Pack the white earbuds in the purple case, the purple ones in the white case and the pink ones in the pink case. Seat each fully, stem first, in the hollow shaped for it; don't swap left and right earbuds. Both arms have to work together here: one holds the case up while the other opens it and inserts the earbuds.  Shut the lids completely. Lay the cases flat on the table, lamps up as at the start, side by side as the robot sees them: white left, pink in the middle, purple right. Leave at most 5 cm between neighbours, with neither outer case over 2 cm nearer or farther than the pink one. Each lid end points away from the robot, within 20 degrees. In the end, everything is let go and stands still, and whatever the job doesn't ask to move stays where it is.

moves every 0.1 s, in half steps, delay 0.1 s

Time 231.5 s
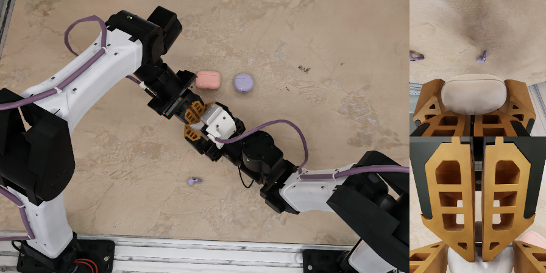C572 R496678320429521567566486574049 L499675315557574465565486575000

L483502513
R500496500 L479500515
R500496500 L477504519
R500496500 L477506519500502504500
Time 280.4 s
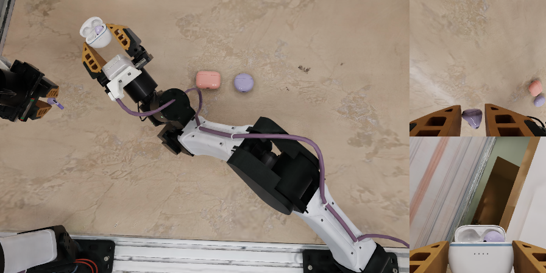C572 R450639345440451563580464548049 L425657322525593526551464578015

R483552525491524490500 L504386608543484520500
R500548530491518488500 L536386610545484519500
R502548530493514490500 L551386619549484517500
R498546526493510490500 L546430603541484512500
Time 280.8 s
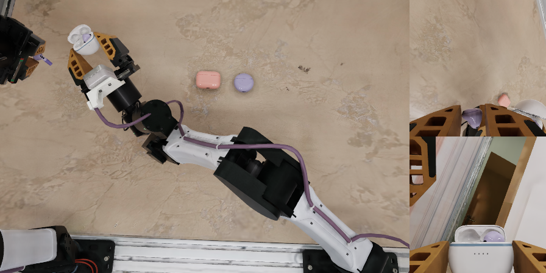C572 R446641343445451568584464542049 L428639336516588546552453572015

R495544524493508490500 L541468586535484508500
R495544520493506490500 L529514556520488505500
R499534516496504492500 L524542541514492503500
R501518512 L516544527510494501500
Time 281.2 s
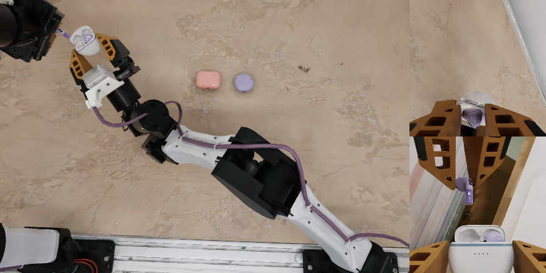C572 R445645345446455571584463540049 L436636344511583554551448569015

R502502506 L513524523512496501500
R502492502 L508492526518498501500
R502492498 L504478526520498501500
R500494496 L501476522520498501500
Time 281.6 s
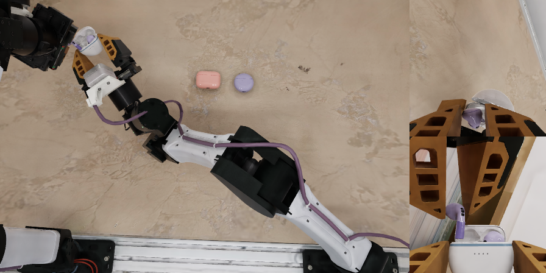C572 R445647347446456572584461539049 L437644344510585552551451571015

R500496496 L503478520518498501500
R500496496 L503478518516500501500
R500496496 L503478518516500499500
R500496496 L503480514514500499500
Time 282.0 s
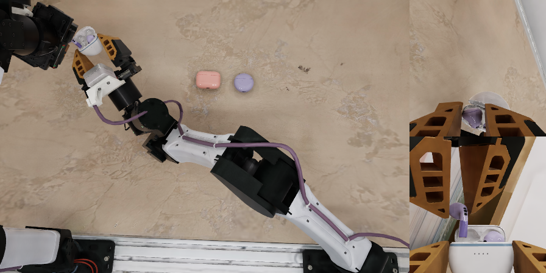C572 R445647347446456572584461539049 L437644345509584553550450571015

R500496496 L501484512512500499500
R500496496 L500490508506500500500
R500496496 L500498506
R502496498
